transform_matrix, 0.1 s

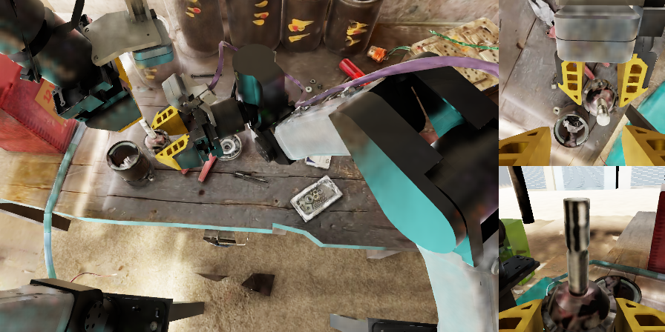R 260 180 135, -45 89 -2, 89 45 -7, 40. L 272 193 230, 16 -24 -96, -87 -49 -2, 40. Camera 54 3 547, 39 8 -92, 9 -100 -5
right matrix: 0.051 0.893 -0.447 0.260 0.049 0.445 0.894 0.180 0.998 -0.067 -0.021 0.135; gripper: 0.040
left matrix: 0.466 -0.870 0.158 0.272 -0.836 -0.492 -0.243 0.193 0.289 -0.018 -0.957 0.230; gripper: 0.040

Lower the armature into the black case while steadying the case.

right matrix: 0.023 0.898 -0.439 0.261 0.020 0.439 0.898 0.183 1.000 -0.029 -0.008 0.141; gripper: 0.000
left matrix: 0.460 -0.878 0.133 0.263 -0.838 -0.479 -0.262 0.189 0.294 0.009 -0.956 0.232
